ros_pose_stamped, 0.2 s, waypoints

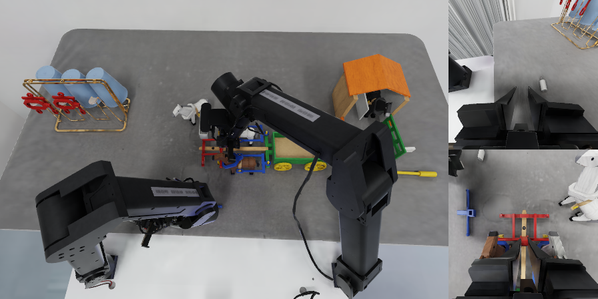R 327 12 74, -1 32 -95, 100 2 0, 13. L 146 225 30, 19 77 -60, 97 -24 1, 22. Camera 3 -16 717, 43 3 -90, 3 -100 -2
right_pose: {position: {x: 0.3273, y: 0.0118, z: 0.0742}, orientation: {x: -0.689, y: -0.706, z: -0.112, w: 0.115}}
right_gripper: {position: 0.0127}
left_pose: {position: {x: 0.1462, y: 0.2250, z: 0.0303}, orientation: {x: -0.705, y: -0.553, z: -0.352, w: 0.272}}
left_gripper: {position: 0.0216}

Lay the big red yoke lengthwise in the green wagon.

right_pose: {position: {x: 0.3265, y: 0.0115, z: 0.0733}, orientation: {x: -0.693, y: -0.704, z: -0.109, w: 0.115}}
right_gripper: {position: 0.0000}
left_pose: {position: {x: 0.1463, y: 0.2250, z: 0.0304}, orientation: {x: -0.704, y: -0.554, z: -0.351, w: 0.272}}
left_gripper: {position: 0.0212}
